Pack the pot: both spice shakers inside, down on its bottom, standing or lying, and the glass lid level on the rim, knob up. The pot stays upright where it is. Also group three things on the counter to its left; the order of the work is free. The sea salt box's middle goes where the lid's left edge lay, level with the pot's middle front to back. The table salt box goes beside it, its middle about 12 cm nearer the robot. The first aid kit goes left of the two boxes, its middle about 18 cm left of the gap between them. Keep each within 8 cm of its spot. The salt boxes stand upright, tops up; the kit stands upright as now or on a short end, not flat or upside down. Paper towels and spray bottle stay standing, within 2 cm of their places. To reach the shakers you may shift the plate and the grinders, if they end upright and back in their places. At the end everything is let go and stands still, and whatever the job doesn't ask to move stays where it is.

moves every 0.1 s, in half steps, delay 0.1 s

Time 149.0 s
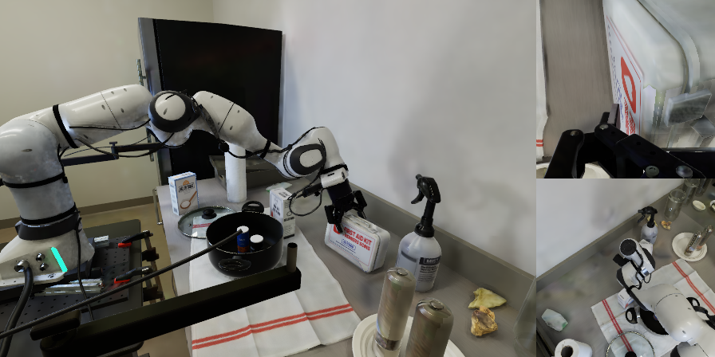C521 R569621441536589471585482550089e432532439

R507506507503498495460
R505506505504498497460
R503506504504498499460
R500506502504500499460
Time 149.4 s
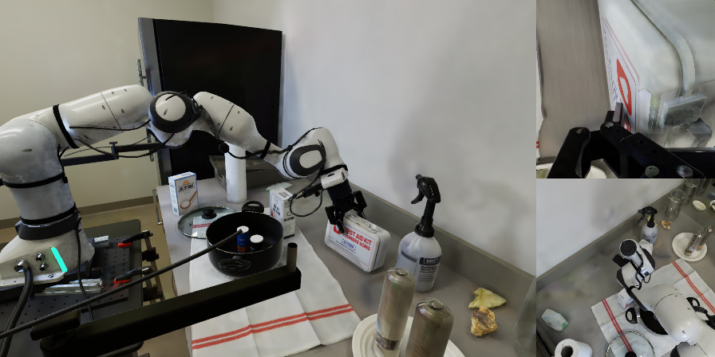C521 R569621441537588472584481551083e432532439

R500506502504500499460
R500506500504500499460
R498496502
R497488505
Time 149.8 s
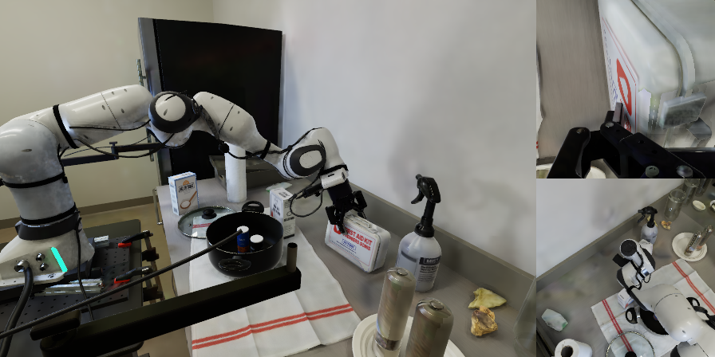C521 R570621441538588472584480550083e432532439

R495474505
R493462505
R491446507
R487430508
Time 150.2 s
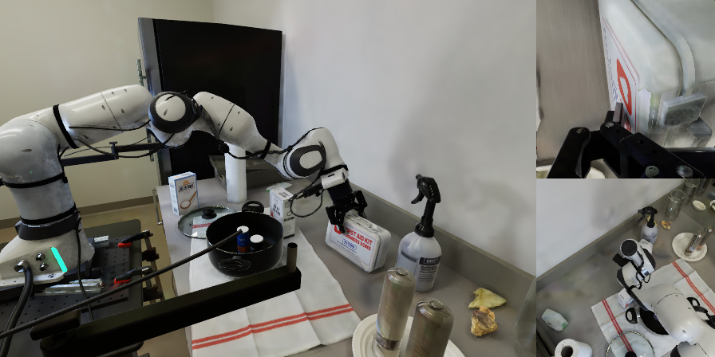C521 R570621442538588473584479550083e432532439

R485420506
R481416507
R478432503
R478448499497498505490
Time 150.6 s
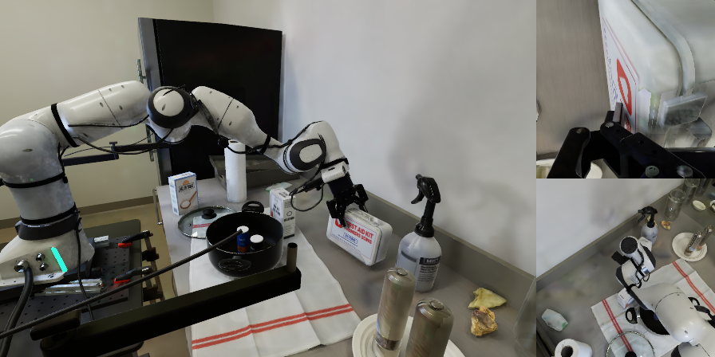C521 R571614443539588475584477549083e431529440

R477460495497498505490
R481466493495498505490
R483468492495498505490
R485464494497498505490
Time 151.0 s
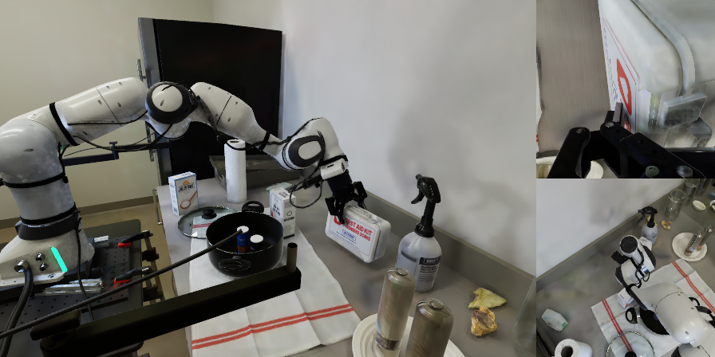C521 R569614444539589475584478550083e430526440

R487466494
R489474492
R488486490
R491500491
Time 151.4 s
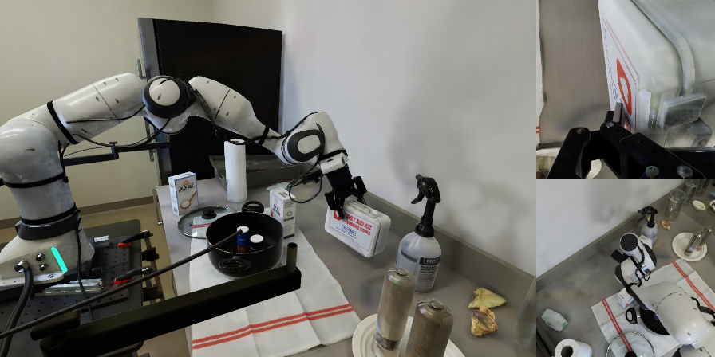C521 R568608444538589475584479551083e429522441

R495508495
R500508498
R504506501
R506502501
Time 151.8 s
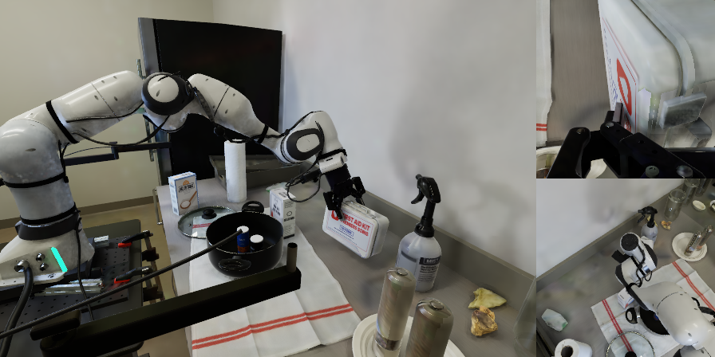C521 R567609443537589474584480550083e429521441

R508500501
R508500501
R508500501
R508500501
R508500501
R508500501
R508502501
R506504499
R504504499
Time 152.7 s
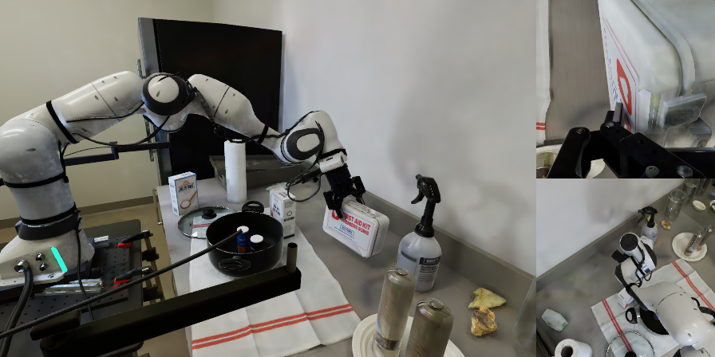C521 R567609443537589474584480551083e429522441

R504502497
R502500498
hold
hold
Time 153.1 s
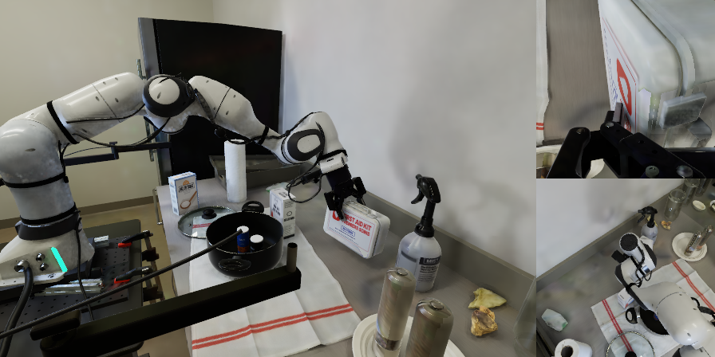C521 R568609443537589473584480551083e429522441

hold
hold
hold
R480460525500496500490
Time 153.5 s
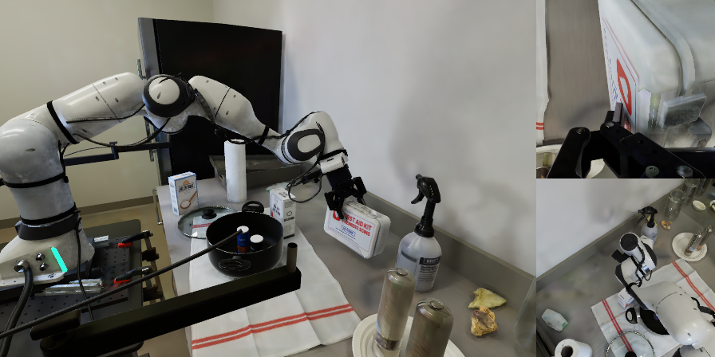C521 R568609443538589473584480551083e428521442

R460422546500492500490
R438386570500488500490
R415366581500486502490
R418400559503488504490
R405408553503488508490
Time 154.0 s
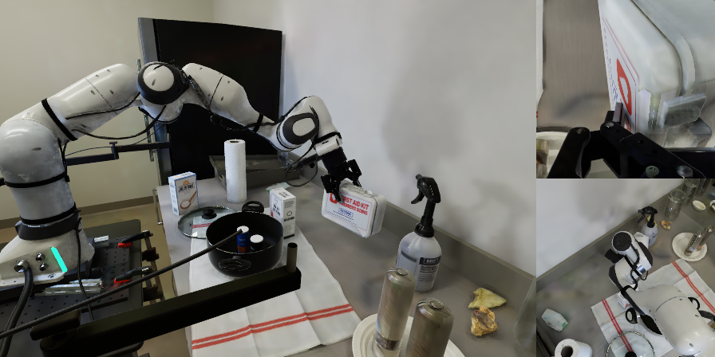C521 R565592455542587475580477556083e423512446

R396414548501486508490
R385408554499482508490
R372398566501478508490
R359398574501476508490
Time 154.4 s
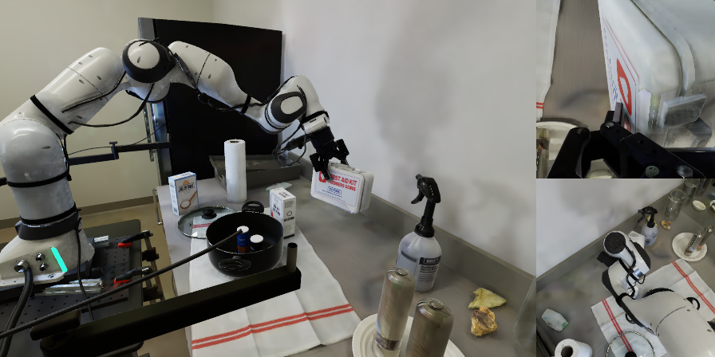C521 R555578464544587477577478560083e414498449

R384430548503480510490
R379436544503480510490
R373440543501478508490
R360434551501474508490
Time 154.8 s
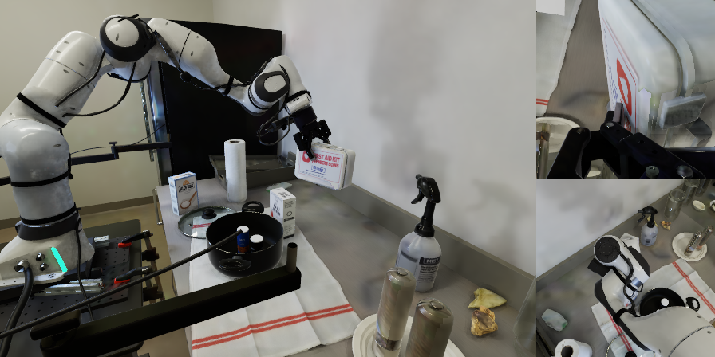C521 R543566474545587480572478566083e402485449

R359440556503474508490
R362448553505478507490
R371458544505480507490
R395474528505484505490
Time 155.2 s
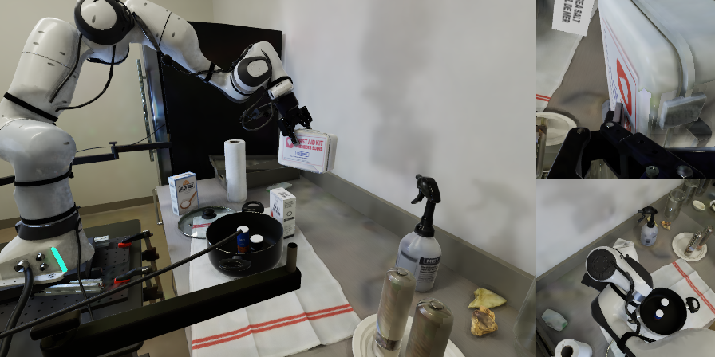C521 R528556483546587484565480573083e392476446

R399480525505484505490
R397480528505484505490
R390478535505484505490
R402480533505486505490
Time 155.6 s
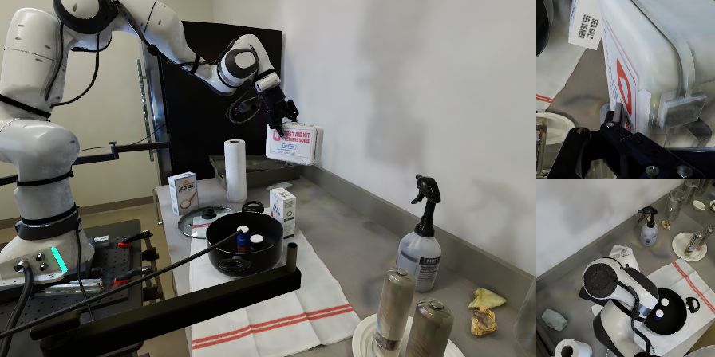C521 R517551487546587486561480577083e385470441

R396480536505484505490
R394482534505484505490
R388480537505482505490
R400486531505484505490
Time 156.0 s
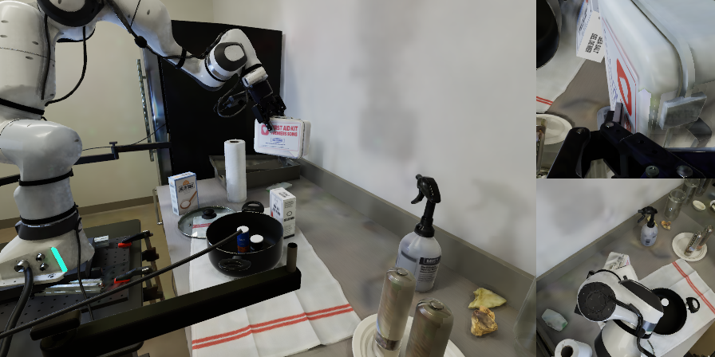C521 R507547493547587488557480580083e380465435

R396486534505482505490
R392488536505482505490
R385488542505480505490
R396492538507482505490
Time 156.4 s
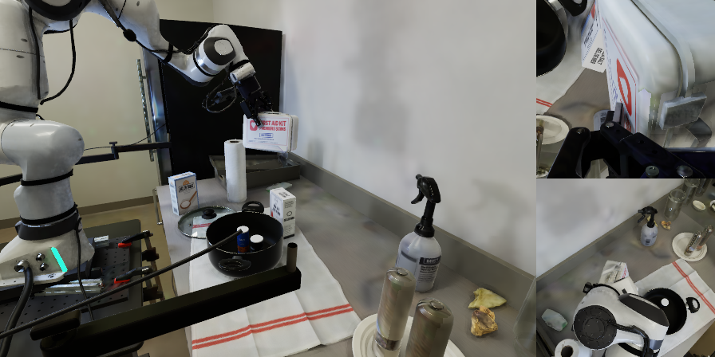C521 R496544497548587491552481583083e376462428

R393492538507482505490
R388492537505480505490
R381492540505480505490
R394494536505482505490
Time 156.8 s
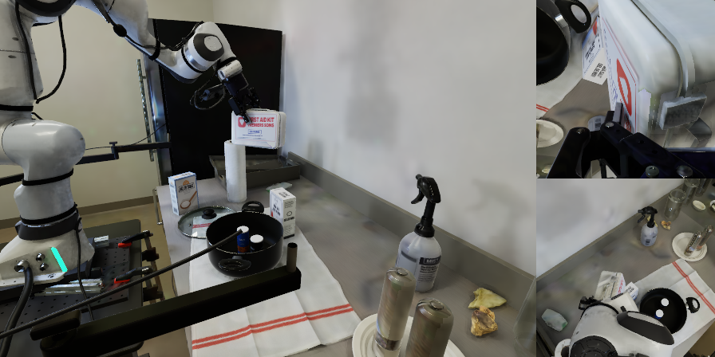C521 R485542503548588494547480586083e373460422

R392494536505480505490
R390496537505480505490
R383496540503478504490
R394498534503482504490
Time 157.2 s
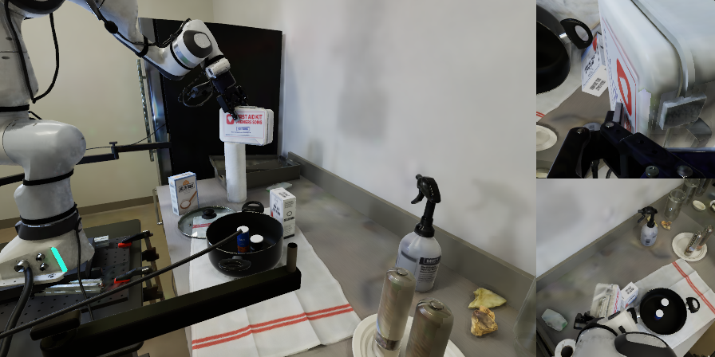C521 R474541508547588498541480589083e371459417

R392500534503482504490
R390502533503480504490
R384504536503480504490
R397504530503482504490
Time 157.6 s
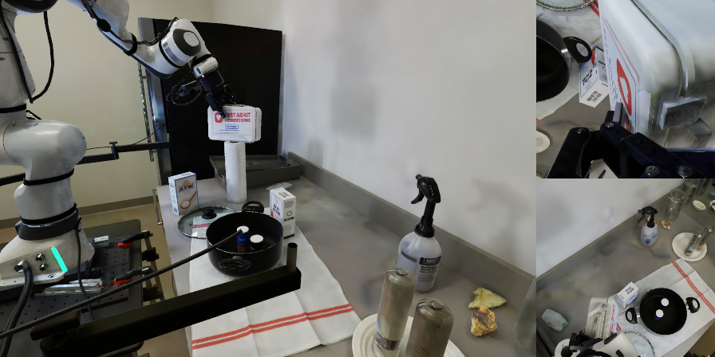C521 R462540514547588501536480591083e370458413

R393506530503482504490
R391508530503480504490
R383510532503478504490
R397510526502482502490
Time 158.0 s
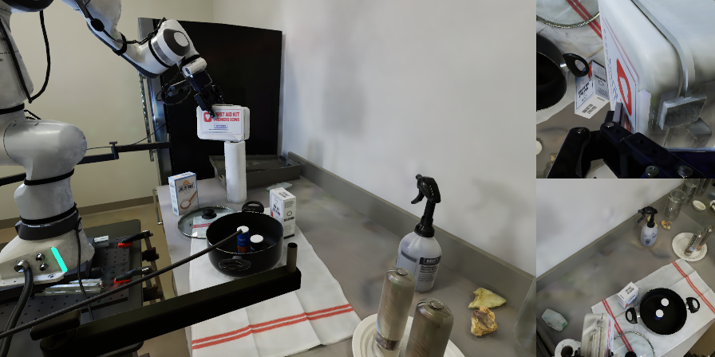C521 R451541519547588504530480593083e368458411

R397512526502482502490
R395516526500480502490
R387518527500480502490
R400516523500482502490
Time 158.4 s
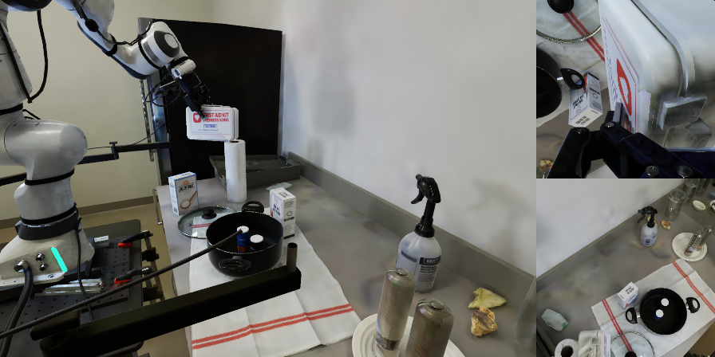C521 R439542524546588507524480595083e367458410

R398520521502482502490
R396524522502482502490
R388528525502480502490
R402526521503482504490
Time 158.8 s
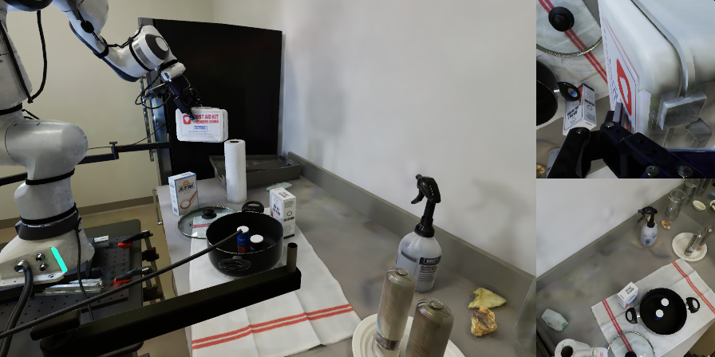C521 R428545528546588509519481596083e366458410

R402530523503480504490
R403536525505480503490
R395542528505478503490
R407538526505482503490
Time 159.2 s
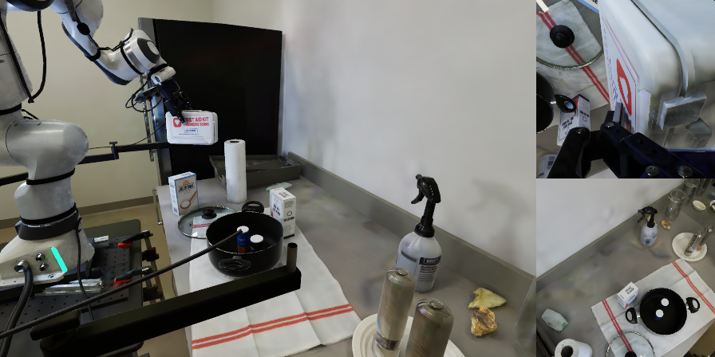C521 R417549531545589511513481597083e365457411

R407546528504482501490
R410552532504480501490
R404560535504480501490
R417554529502482502490
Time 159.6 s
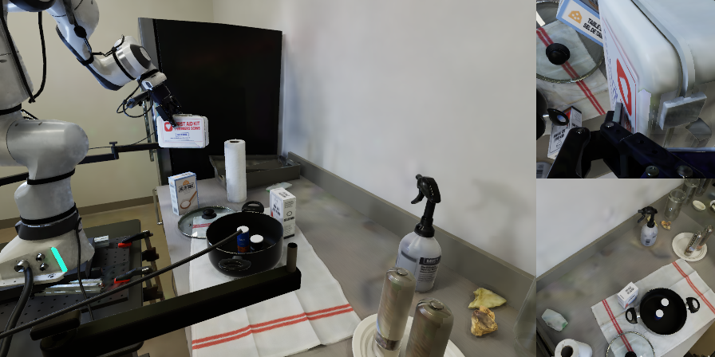C521 R406554535544588514507481598083e363458413

R420560530502482502490
R422566532503482504490
R418574535503480504490
R427566527503482504490
